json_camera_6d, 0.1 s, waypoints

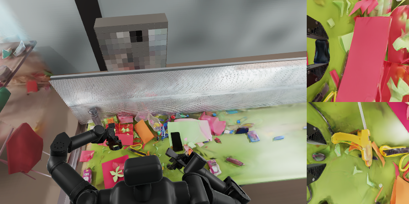R 122 452 1178, -38 41 83, 46 -69 56, 39. L -291 368 1276, 1 61 79, 98 -17 12, 50. Camera 1264, -3 -63 -77
{"right": {"position": [0.122, 0.452, 1.178], "rotation": [-0.801, -0.595, -0.072, 0.462, -0.690, 0.557], "gripper": 0.039}, "left": {"position": [-0.291, 0.368, 1.276], "rotation": [-0.206, -0.771, 0.603, 0.979, -0.170, 0.117], "gripper": 0.050}}

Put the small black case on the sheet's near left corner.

{"right": {"position": [0.121, 0.453, 1.178], "rotation": [-0.795, -0.602, -0.075, 0.471, -0.690, 0.550], "gripper": 0.038}, "left": {"position": [-0.291, 0.365, 1.275], "rotation": [-0.199, -0.775, 0.599, 0.980, -0.168, 0.107], "gripper": 0.038}}
